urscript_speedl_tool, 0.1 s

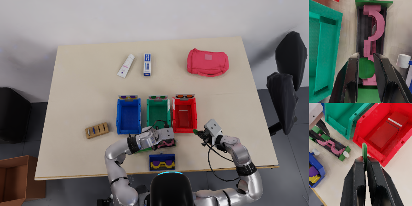R 196 883 247, -62 63 46, 70 18 69, 4. L 32 984 237, 34 94 5, 17 -1 -98, 17. Camera 1035, 0 91 41, 100 0 0

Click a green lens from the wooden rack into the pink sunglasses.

speedl(in_tool([0.000, 0.000, 0.000, 0.00, 0.00, 0.00]), a=5) # right
rq_move(255) # right
speedl(in_tool([-0.002, 0.000, 0.030, 0.00, 0.00, 0.00]), a=5) # left
rq_move(201) # left
